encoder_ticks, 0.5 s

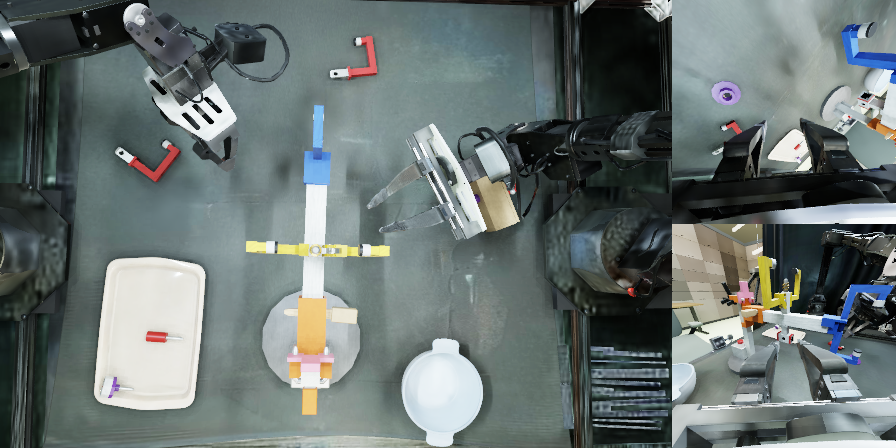R joints -39 16 55 -64 -89 15, 44 -88 154, -46 88 11, 89 46 3, 27. L joints 37 8 17 -28 68 4, 135 132 106, -37 -22 -90, -65 -63 42, 50. Camera -3 -2 699, 7 -5 -100, 0 -100 5
1610,2235,2676,1316,1039,2213,27,2466,2140,2246,1735,2818,2098,50

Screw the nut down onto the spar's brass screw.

1607,2232,2674,1318,1040,2213,28,2456,2150,2248,1838,2791,1823,50
